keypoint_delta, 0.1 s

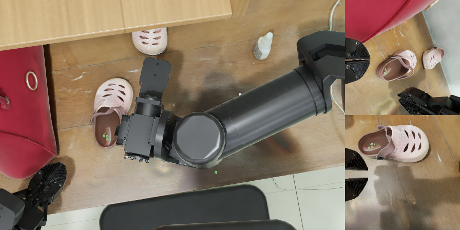R -72 999 112, -12 99 4, 97 12 -20, 12. L -225 981 48, 39 62 69, 87 0 -49, 0. Camera 1069, 0 99 16, 100 0 0

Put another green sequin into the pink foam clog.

R549508475506503499515501497 L500500500500500500500500500
